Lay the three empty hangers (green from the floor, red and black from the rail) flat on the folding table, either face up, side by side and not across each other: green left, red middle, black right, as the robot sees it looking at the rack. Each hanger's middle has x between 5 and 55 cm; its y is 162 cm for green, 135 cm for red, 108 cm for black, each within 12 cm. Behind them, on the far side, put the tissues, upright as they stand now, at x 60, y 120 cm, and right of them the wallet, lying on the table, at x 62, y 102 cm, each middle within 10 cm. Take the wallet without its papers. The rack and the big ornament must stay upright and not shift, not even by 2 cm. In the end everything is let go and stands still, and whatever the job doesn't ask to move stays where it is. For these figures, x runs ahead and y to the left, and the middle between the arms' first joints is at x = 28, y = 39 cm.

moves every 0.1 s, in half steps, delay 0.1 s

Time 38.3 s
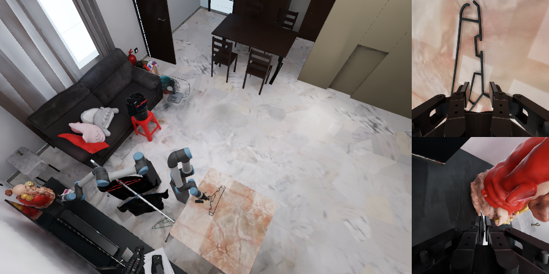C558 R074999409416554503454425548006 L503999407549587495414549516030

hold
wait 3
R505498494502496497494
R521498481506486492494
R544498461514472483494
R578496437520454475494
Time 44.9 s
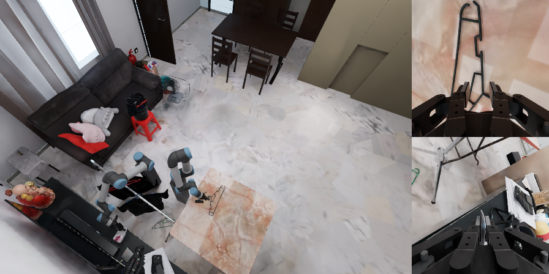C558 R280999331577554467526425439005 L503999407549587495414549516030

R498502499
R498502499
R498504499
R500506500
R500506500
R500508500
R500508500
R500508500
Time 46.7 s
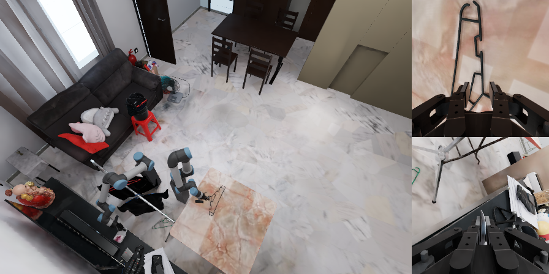C558 R280999331577554467526425439005 L503999407549587495414549516030

hold
hold
hold
R502498501500500500540
R502498501500500500540
R502498501500500500540
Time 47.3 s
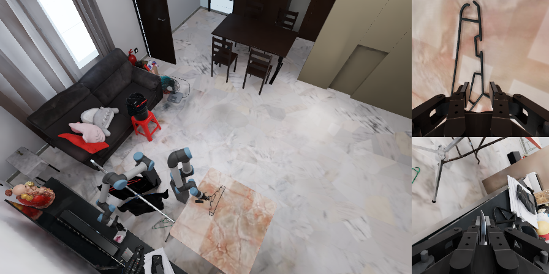C558 R280999331577554466526425439005 L503999407549587495414549516030

R502498501500500500540
R498494503500500500540
R495490503500500500538
R485478506500500500527
R474466510500500500526
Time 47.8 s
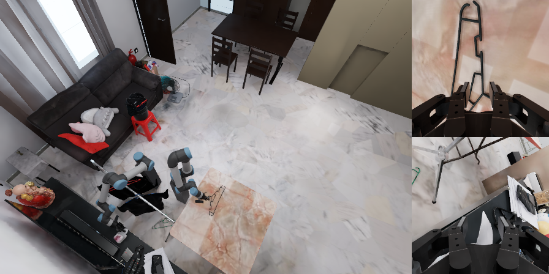C558 R280999331577554467526425439052 L503999407549587495414549516030

R459448516500500500514
R444434522
R440428524
R439426525
R452442518
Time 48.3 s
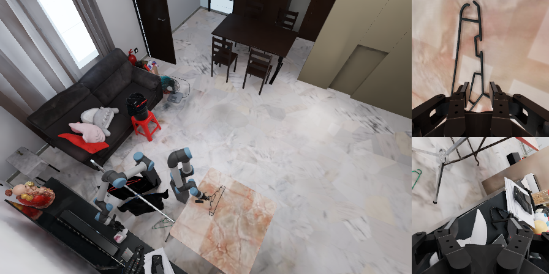C558 R275999333577554467526426438072 L503999407549587495414549516030

R464460513
R477476507
R485486503
R489490501
R491492498
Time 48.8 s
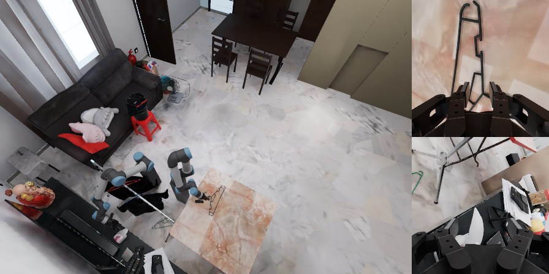C558 R271999335577554467526426438072 L503999407549587495414549516030

R493494499
R494496498
R497498498
hold
hold
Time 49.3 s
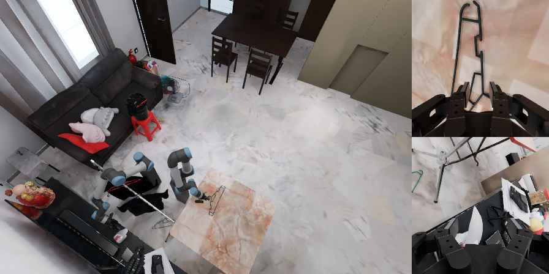C558 R269999335577554467526426439072 L503999407549587495414549516030

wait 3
R493500505
R470496515502506497500
R434488534507514495500
R390478558509522492500
R345466589513532487500
R306454621517542482500
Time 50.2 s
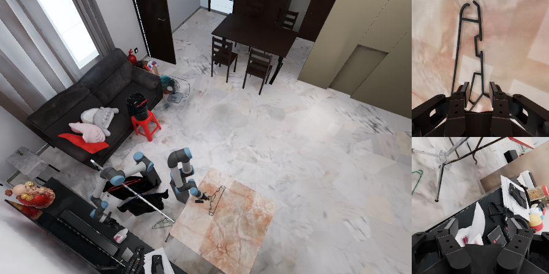C558 R262999338576554464522426436072 L503999407549587495414549516030

R274444658520550478500
R320454633518542481500
R306448663519548477500
R297440693520554472500
R339452660516544477500
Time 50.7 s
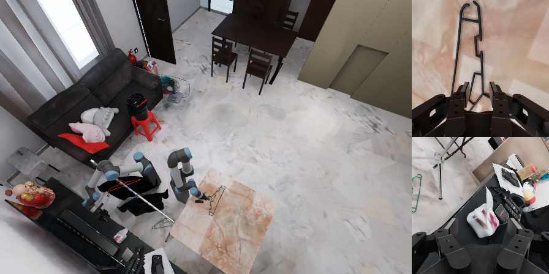C558 R233999358572551452500431427072 L503999407549587495414549516030

R325442700515554471500
R375456653512540479500
R358444697511552473500
R349432740512562466500
R379444703510552472500
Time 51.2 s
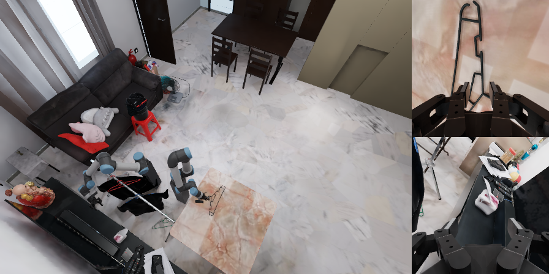C558 R208999384564546438473438426072 L503999407549587495414549516030

R376432744509562463500
R417450684507546472500
R417438726505556465500
R423428763502566458500
R442440717501556467500
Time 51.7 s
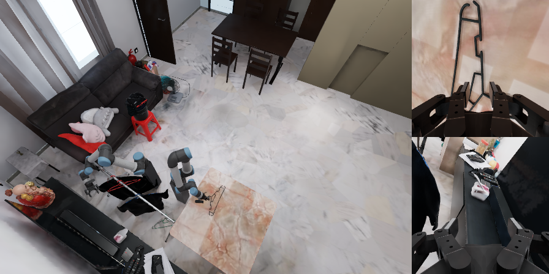C558 R190999417551540424444448435072 L503999407549587495414549516030

R452430749498566460500
R468424764495572458500
R482440711495558465500
R496432730492566463500
R512428735488570460500
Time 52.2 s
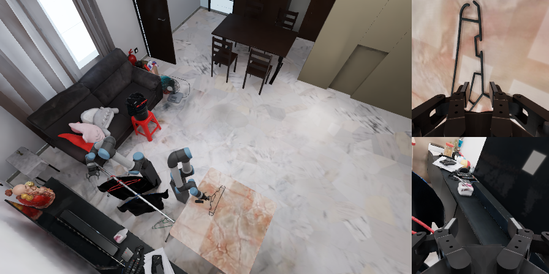C558 R182999454529532410417462459072 L503999407549587495414549516030

R528422747484578456500
R527438693485562465500
R539436688482564465500
R548436677478564467500
R557434676475568467500
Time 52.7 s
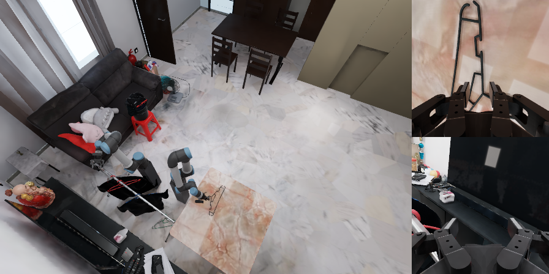C558 R184999487502522402403478493072 L503999407549587495414549516030

R563434671472570468500
R564436656472568470500
R564442635473564473500
R558450613475556477500
R550460591477548481500
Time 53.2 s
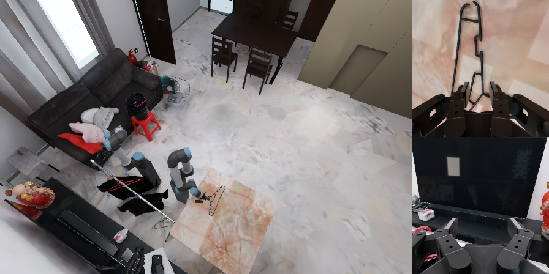C558 R193999512471512405404494529072 L503999407549587495414549516030

R540468568480538487500
R529478547485528490500
R519486528489518494500
R512492514494510498500
R506496505497504498500
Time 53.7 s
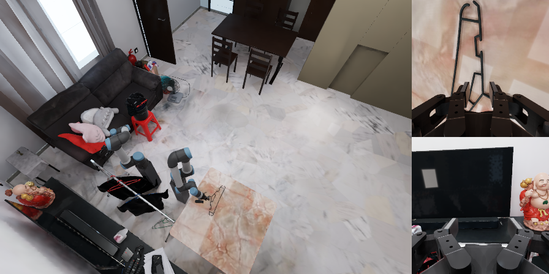C558 R198999522454506411411504546072 L503999407549587495414549516030

hold
hold
hold
hold
hold
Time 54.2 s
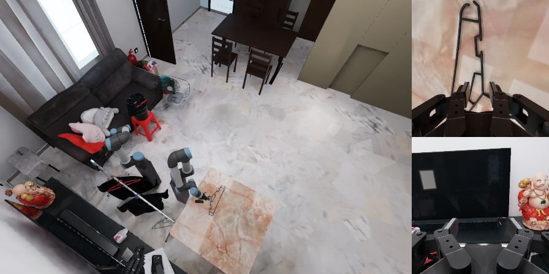C558 R199999523453506412412505547072 L503999407549587495414549516030

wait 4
L495502493500504503500
L478504480502512504500
L452508457504524508500
L420512431508538512500
L380516407512554517500
L340518390517570521500
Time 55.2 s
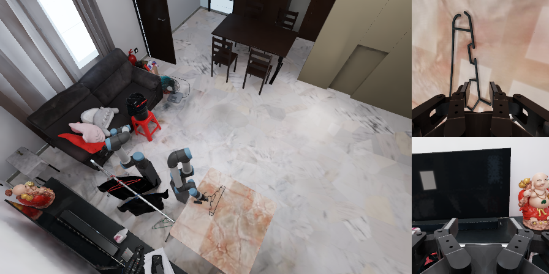C558 R199999523453505412412505547072 L498999402546589493415546524030

L300520381520584523500
L263522383524596527500
L308516413519578521500
L283516426523586523500
L259514443524594524500
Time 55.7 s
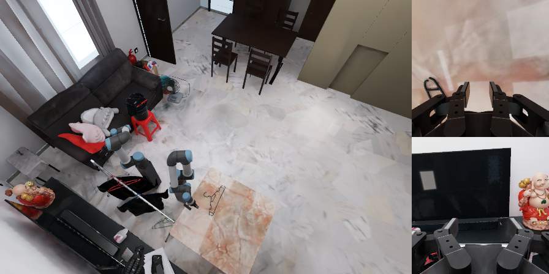C558 R199999523453505412412505547072 L470999386531594487428532561030

L221514461530608527500
L273510477524588522500
L254506503528596522500
L246504533531604522500
L296502534525584517500
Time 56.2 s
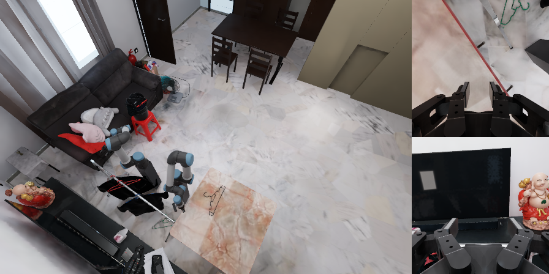C558 R199999523453506412412505547072 L434999381513599490463514592030

L280500560529594518500
L276496588532600518500
L266492620536610519500
L318492603530588514500
L326488625530590514500
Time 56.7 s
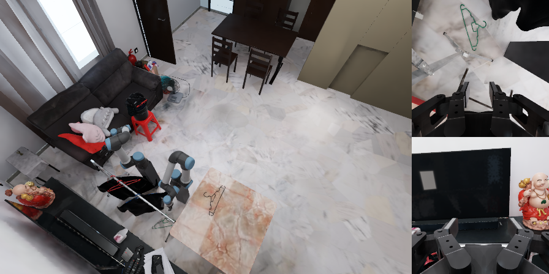C558 R199999523453506412412505547072 L400999390501600503512497599030

L344486641531592512500
L353482659534596512500
L365480672535596510500
L388480672535592507500
L413478661533582506500
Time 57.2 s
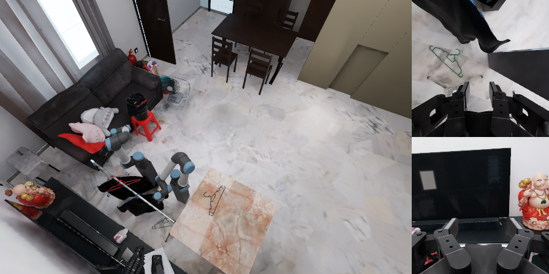C558 R199999523453506412412505547072 L377999411500598520557484580030

L433480641529570505500
L453482616523556503500
L468486585516542502500
L480490553510526503500
L489492530506516502500
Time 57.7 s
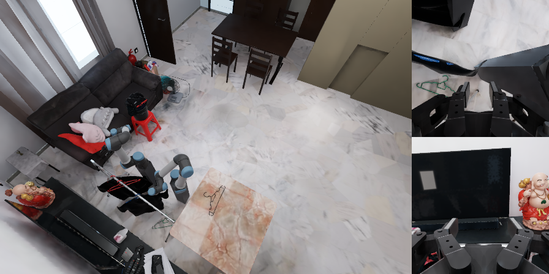C558 R199999523453506412412505547072 L367999431507594532581476553030

L493494515503508502500
L497496507
L498498503
L496498502
L490500500499506502500
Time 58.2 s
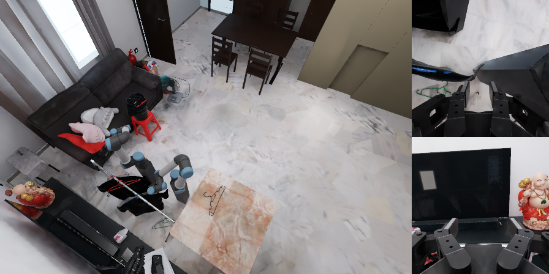C558 R199999523453506412412505547072 L366999434508594534584475549030

L472502493492518507500
L440506485484538513500
L401510480475564521500
L357514480468588531500
L315516491460610537500
L276516508453628542500
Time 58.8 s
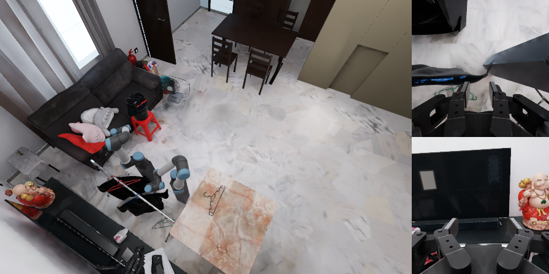C558 R199999523453506412412505547072 L356999432507597524595486529030

L248512534448640546500
L298508535458610536500
L288504561456614536500
L284502588453614537500
L273498618448622540500
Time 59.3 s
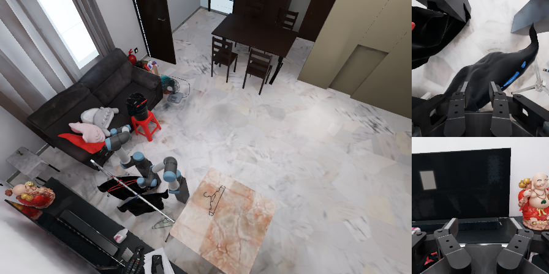C558 R199999523453506412412505547072 L323999436493600500594506467030

L319498601459596532500
L327496620458594533500
L344494628459588532500
L356492636461584530500
L375492631463574527500
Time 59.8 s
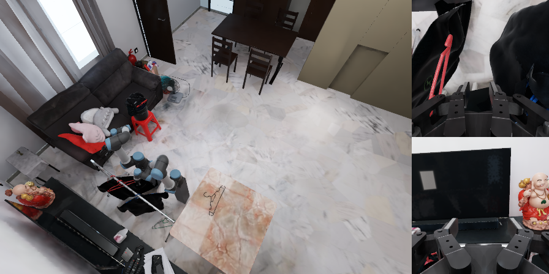C558 R199999523453506412412505547072 L295999452472595487562508422030

L408494606473556522500
L440496572480536515500
L465498544488522508500
L483500522493510505500
L491502508496504502500
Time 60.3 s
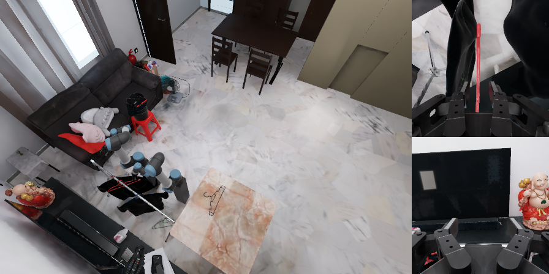C558 R199999523453506412412505547072 L282999467458589484538501407030

L495502503
hold
hold
hold
hold
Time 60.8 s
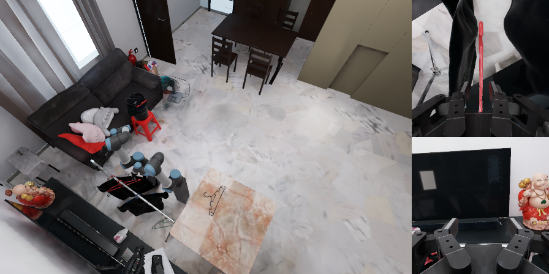C558 R199999523453506412412505547072 L281999468457589483536500407030

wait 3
L488520496
L464568487
L443616475498500499500
L440632470
L454608474
L471574479
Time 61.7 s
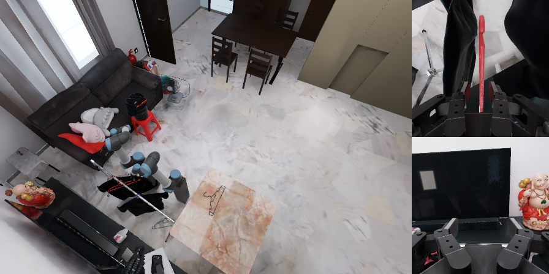C558 R199999523453506412412505547072 L275999466457589483537499407030

L484542488
L493520492
L497510495
L500504497
hold
